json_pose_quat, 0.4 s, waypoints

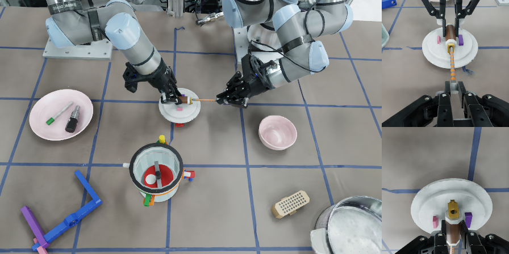R 349 15 76, -1 45 -89, -100 -1 0, 23. L 349 156 79, 0 -74 -67, -100 0 1, 16. Camera 876 14 801, -50 5 -86, 1 100 5
{"right": {"position": [0.349, 0.015, 0.076], "rotation": [0.162, -0.690, 0.686, 0.165], "gripper": 0.023}, "left": {"position": [0.349, 0.156, 0.079], "rotation": [0.287, 0.649, -0.645, 0.283], "gripper": 0.016}}

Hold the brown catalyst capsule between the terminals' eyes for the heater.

{"right": {"gripper": 0.000}, "left": {"position": [0.349, 0.146, 0.079], "rotation": [0.288, 0.649, -0.645, 0.283], "gripper": 0.000}}
